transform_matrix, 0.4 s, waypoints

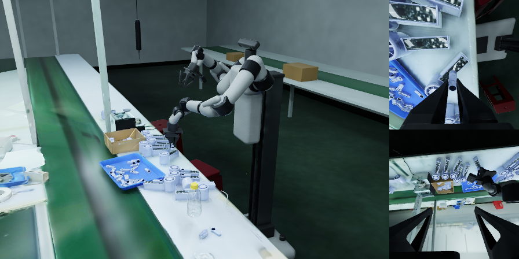R 278 -249 370, 58 5 -82, -2 100 4, 89. L 406 -52 83, 4 -1 -100, -99 15 -4, 17. Camera 902 1708 841, -31 -89 -34, -94 33 0
right matrix: -0.817 -0.019 0.576 0.278 0.009 0.999 0.045 -0.249 -0.576 0.042 -0.816 0.370; gripper: 0.089
left matrix: -0.152 -0.988 0.039 0.406 -0.988 0.152 -0.010 -0.052 0.004 -0.041 -0.999 0.083; gripper: 0.017

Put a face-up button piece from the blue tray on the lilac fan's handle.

left matrix: -0.153 -0.987 0.051 0.404 -0.988 0.152 -0.008 -0.057 0.001 -0.051 -0.999 0.070; gripper: 0.012
